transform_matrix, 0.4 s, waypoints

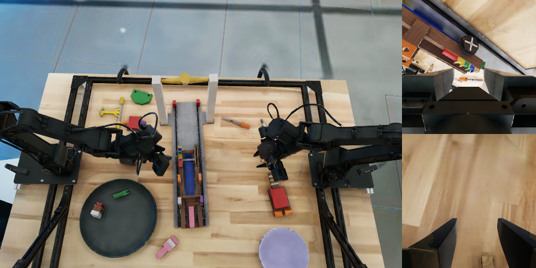R 26 -214 62, -9 57 -82, 98 19 2, 36. L 33 103 94, 20 -67 -72, 75 58 -33, 44. Camera -307 -1 1037, 40 -1 -92, 1 -100 2
right matrix: -0.167 0.982 -0.094 0.026 0.799 0.190 0.571 -0.214 0.578 0.020 -0.816 0.062; gripper: 0.036
left matrix: -0.631 0.749 0.200 0.033 0.471 0.576 -0.668 0.103 -0.616 -0.327 -0.716 0.094; gripper: 0.044

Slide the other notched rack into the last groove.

right matrix: -0.236 0.969 -0.070 0.056 0.926 0.246 0.285 -0.288 0.293 0.003 -0.956 0.055; gripper: 0.031
left matrix: -0.323 0.946 -0.027 0.036 0.500 0.146 -0.853 0.116 -0.803 -0.289 -0.521 0.053; gripper: 0.048
